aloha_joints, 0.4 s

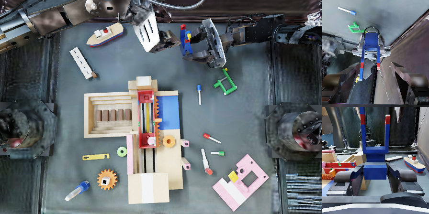R joints -58 26 29 103 80 40, 243 -76 152, -27 96 -2, 96 27 -12, 39. L joints 33 11 -1 -26 38 25, 253 -28 246, 14 -72 -68, 95 30 -13, 61. Camera 0 1 699, 12 0 -99, 1 -100 0
[0.584, 0.185, -0.023, -0.451, 0.663, 0.444, 0.99, -1.018, 0.451, 0.514, 1.802, 1.397, 0.702, 0.64]

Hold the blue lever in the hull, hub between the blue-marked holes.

[0.558, 0.196, -0.034, -0.463, 0.669, 0.461, 1.00, -1.018, 0.451, 0.514, 1.802, 1.397, 0.702, 0.00]
